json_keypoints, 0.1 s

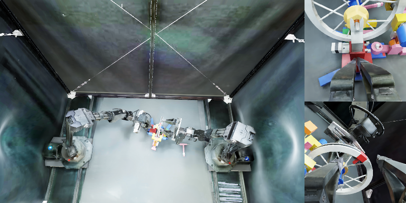R 152 -76 179, 23 97 -2, 63 -14 77, 55. L 173 -10 68, -20 -83 -52, -97 24 -1, 0. Camera -202 5 1269, 43 -2 -90, 2 -100 3
{"right": {"points": [123.8, -192.4, 181.6, 128.3, -70.6, 150.2, 175.5, -80.8, 208.2]}, "left": {"points": [197.1, 89.9, 130.0, 163.3, -7.6, 67.8, 182.8, -12.4, 68.0]}}

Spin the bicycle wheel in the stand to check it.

{"right": {"points": [126.1, -190.0, 186.7, 130.9, -67.8, 157.1, 178.1, -79.1, 215.5]}}
